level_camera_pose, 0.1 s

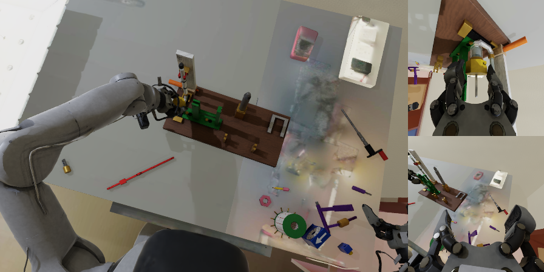R 465 711 -10, -12 26 96, 99 -2 13, 121. L -89 916 315, 47 86 19, -36 0 93, 48. Camera 1031, 0 98 21, 100 0 0
R616678248488526596599498513121 L478729329547586519464500593048

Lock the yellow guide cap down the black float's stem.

L478729329547586519464500593060
